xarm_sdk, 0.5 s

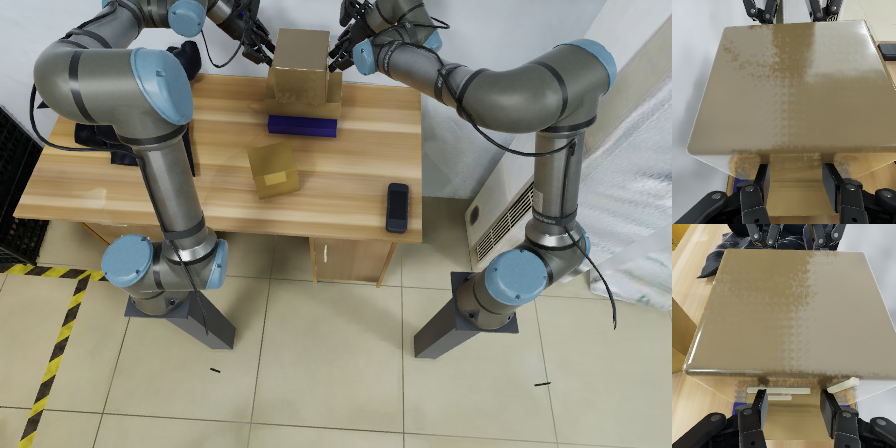R 630 6 212, 2 64 -77, 100 -3 0, 51. L 637 176 214, -1 -64 -77, -100 2 0, 50. Camera -306 -23 1065, 44 0 -90, 4 -100 2
right.set_servo_cartesian([630.3, 6.1, 211.9, -179.9, -39.9, 88.4])
right.set_gripper_position(493)
left.set_servo_cartesian([636.6, 176.0, 213.6, 179.8, -39.5, -91.0])
left.set_gripper_position(486)

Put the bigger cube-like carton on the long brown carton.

right.set_servo_cartesian([630.3, 4.4, 209.7, -179.9, -40.1, 88.5])
right.set_gripper_position(490)
left.set_servo_cartesian([635.7, 176.4, 210.9, 179.8, -39.7, -91.2])
left.set_gripper_position(489)
